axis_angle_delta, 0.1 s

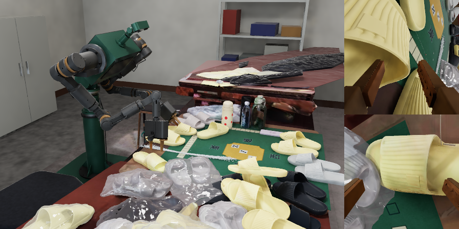R 401 -269 104, 11 -29 -95, -91 36 -21, 72. L 365 183 73, 79 -19 -59, 44 -51 74, 31. Camera 1007 -1675 853, -32 88 -34, 94 35 0

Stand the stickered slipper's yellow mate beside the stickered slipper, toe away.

right position: 0.0 0.0 0.0; gripper: 7.2
left position: 1.0 -0.2 -0.6; rotation: -0.12 -0.77 0.63 0.1; gripper: 2.3
